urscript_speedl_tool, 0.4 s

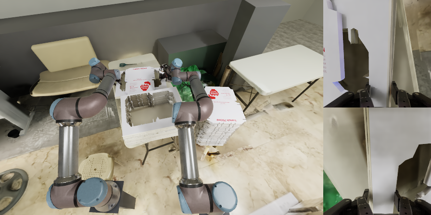R -3 877 1023, -37 86 36, -93 -36 -10, 49. L -431 876 974, 33 92 20, -93 35 -11, 43. Camera 958, -2 79 62, 100 2 0

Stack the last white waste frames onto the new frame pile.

speedl(in_tool([-0.021, 0.021, -0.050, 0.00, 0.00, 0.00]), a=5) # right
rq_move(230) # right
speedl(in_tool([-0.008, -0.021, -0.054, 0.00, 0.00, 0.00]), a=5) # left
rq_move(248) # left
